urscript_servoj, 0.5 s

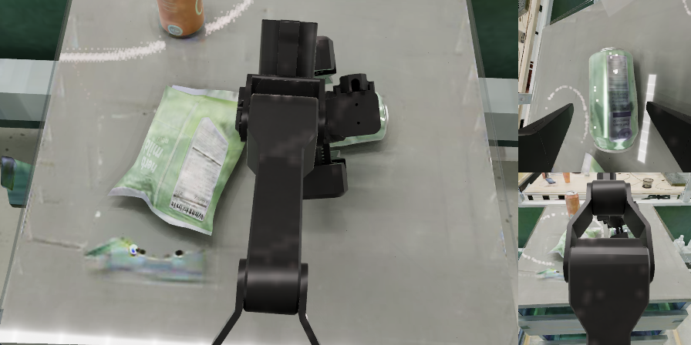R joints -2 141 122 -34 20 79, 610 -82 63, 54 -37 -76, -84 -15 -53, 86. Camera 154 -6 754, 48 1 -88, 4 -100 0
servoj([-0.0365, 2.4612, 2.1225, -0.5967, 0.3572, 1.3804])
rq_move(0)

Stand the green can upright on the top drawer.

servoj([-0.0570, 2.5803, 2.2511, -0.6010, 0.3465, 1.3669])
